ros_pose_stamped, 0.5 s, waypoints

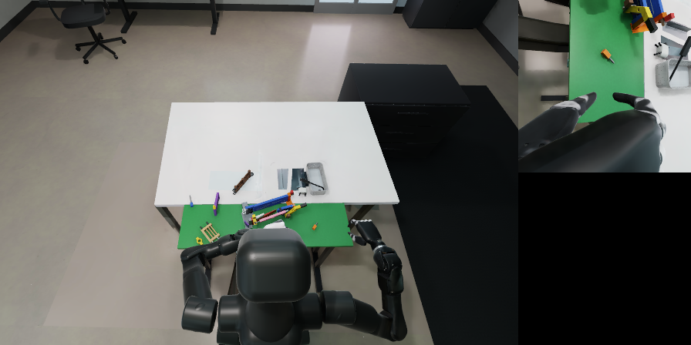R 316 -377 175, 38 41 -83, 91 -2 41, 20, tips 2 92 166, 2 133 184, -10 96 122, -27 101 119, -48 106 117. L 374 -110 76, 59 -47 -65, -27 -88 40, 20, tips -4 104 163, -3 145 171, 7 110 114, 24 113 115, 42 111 114. Camera -88 40 1249, 56 -3 -83, -4 -100 1
right_pose: {position: {x: 0.3160, y: -0.3769, z: 0.1747}, orientation: {x: 0.652, y: 0.699, z: 0.293, w: 0.002}}
right_gripper: {position: 0.0200}
right_thumb: {thumb_x: 0.0025, thumb_y: 0.0923, thumb_z: 0.1660}
right_index: {index_x: 0.0016, index_y: 0.1326, index_z: 0.1845}
right_middle: {middle_x: -0.0104, middle_y: 0.0959, middle_z: 0.1216}
right_ring: {ring_x: -0.0273, ring_y: 0.1012, ring_z: 0.1193}
right_little: {little_x: -0.0478, little_y: 0.1059, little_z: 0.1175}
left_pose: {position: {x: 0.3743, y: -0.1102, z: 0.0764}, orientation: {x: 0.906, y: -0.056, z: 0.343, w: 0.240}}
left_gripper: {position: 0.0200}
left_thumb: {thumb_x: -0.0043, thumb_y: 0.1039, thumb_z: 0.1631}
left_index: {index_x: -0.0030, index_y: 0.1449, index_z: 0.1713}
left_middle: {middle_x: 0.0066, middle_y: 0.1097, middle_z: 0.1142}
left_ring: {ring_x: 0.0243, ring_y: 0.1125, ring_z: 0.1154}
left_little: {little_x: 0.0423, little_y: 0.1106, little_z: 0.1136}

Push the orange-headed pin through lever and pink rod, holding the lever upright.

right_pose: {position: {x: 0.3150, y: -0.3768, z: 0.1727}, orientation: {x: 0.652, y: 0.699, z: 0.293, w: -0.002}}
right_gripper: {position: 0.0256}
right_thumb: {thumb_x: 0.0025, thumb_y: 0.0927, thumb_z: 0.1658}
right_index: {index_x: 0.0016, index_y: 0.1320, index_z: 0.1843}
left_pose: {position: {x: 0.3782, y: -0.2435, z: 0.0482}, orientation: {x: 0.838, y: -0.243, z: 0.460, w: 0.165}}
left_gripper: {position: 0.0244}
left_thumb: {thumb_x: -0.0043, thumb_y: 0.1042, thumb_z: 0.1630}
left_index: {index_x: -0.0030, index_y: 0.1447, index_z: 0.1712}
